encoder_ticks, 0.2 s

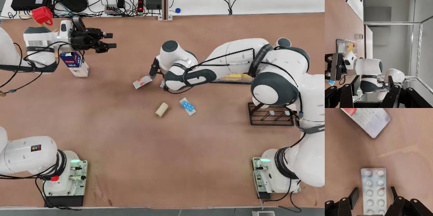R joints 37 48 13 -91 -13 137 -17, 454 -6 8, 0 0 -100, 96 -28 0, 67. L joints 11 10 -13 -131 -89 94 51, 503 248 343, 2 -100 0, 0 0 100, 61. Camera -85 18 1038, 36 1 -93, 0 -100 -2
2472,2591,2200,1014,1896,3606,1856,67,2170,2166,1900,562,1034,3114,2625,61

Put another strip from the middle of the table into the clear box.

2469,2583,2202,1005,1897,3606,1855,67,2170,2166,1900,562,1034,3114,2625,60
